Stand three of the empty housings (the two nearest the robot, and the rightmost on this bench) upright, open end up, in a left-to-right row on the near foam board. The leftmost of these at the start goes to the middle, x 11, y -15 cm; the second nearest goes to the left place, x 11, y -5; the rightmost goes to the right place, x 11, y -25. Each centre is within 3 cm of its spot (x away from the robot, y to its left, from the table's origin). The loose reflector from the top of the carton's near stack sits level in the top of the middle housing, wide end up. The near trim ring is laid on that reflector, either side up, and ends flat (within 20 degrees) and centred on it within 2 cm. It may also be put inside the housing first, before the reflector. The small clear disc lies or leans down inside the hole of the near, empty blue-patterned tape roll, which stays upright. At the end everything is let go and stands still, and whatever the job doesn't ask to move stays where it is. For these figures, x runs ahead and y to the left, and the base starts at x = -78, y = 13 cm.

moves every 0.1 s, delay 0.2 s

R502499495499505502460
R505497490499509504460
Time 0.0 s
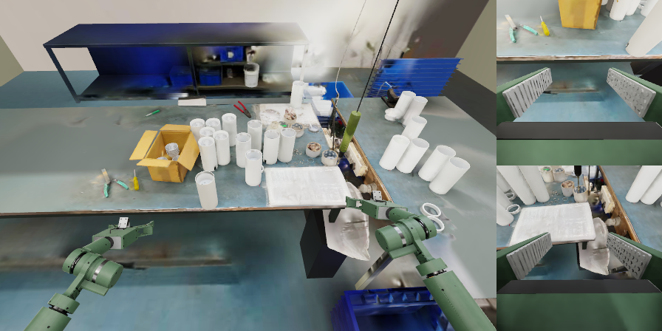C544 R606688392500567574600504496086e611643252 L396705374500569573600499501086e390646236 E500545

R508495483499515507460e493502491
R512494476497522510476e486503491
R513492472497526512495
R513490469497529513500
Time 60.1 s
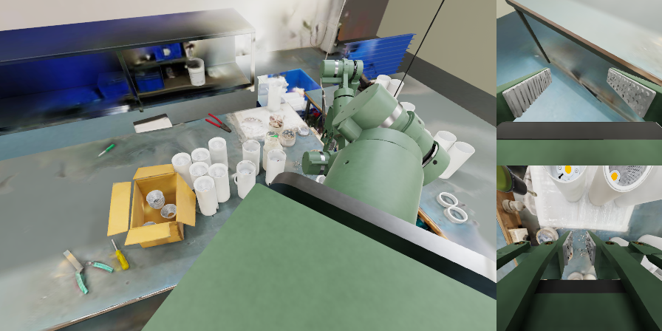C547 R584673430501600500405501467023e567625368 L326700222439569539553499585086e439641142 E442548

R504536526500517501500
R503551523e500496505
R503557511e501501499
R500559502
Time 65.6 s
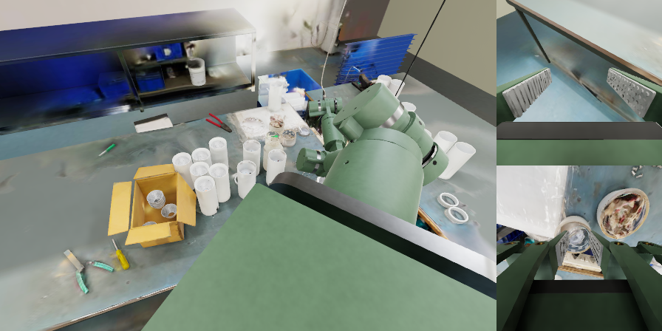C547 R606708451525596515443502582034e563628366 L326700222439569539553499585086e439641142 E442548

R503500500502505499500
Re506501498
Re506500499
hold
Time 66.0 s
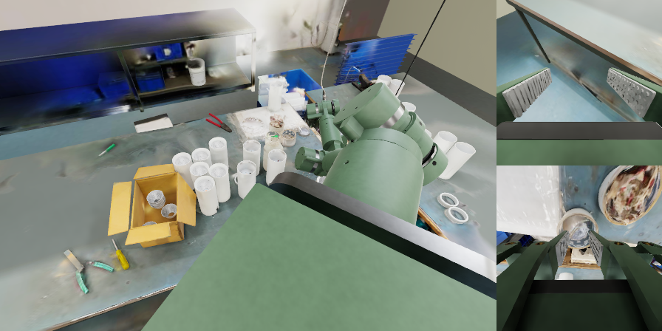C547 R608709452529594515455500589034e562628367 L326700222439569539553499585086e439641142 E442548

hold
hold
R503508500
R505516500
R506519500
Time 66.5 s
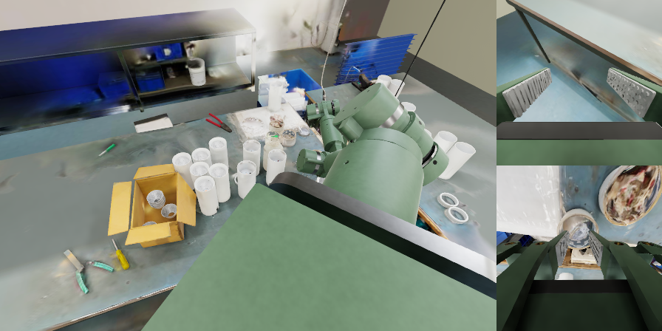C547 R608709452530594515455500589034e564628366 L326700222439569539553499585086e439641142 E442548

R507520502
R506519502e514494505
R505517502e514494505
R505508500
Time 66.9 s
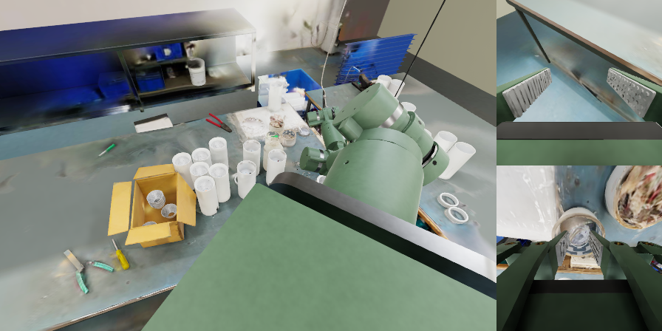C547 R611718453529594515455500589034e566627367 L326700222439569539553499585086e439641142 E442548

hold
hold
hold
hold
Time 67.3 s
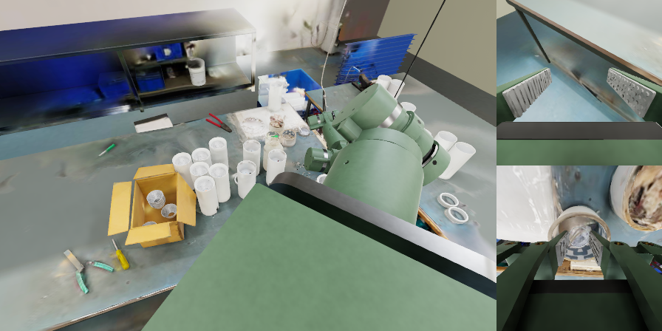C547 R612721453530594515455500589034e569626368 L326700222439569539553499585086e439641142 E442548

R500500500499500501514
R500500500499500501507
hold
hold
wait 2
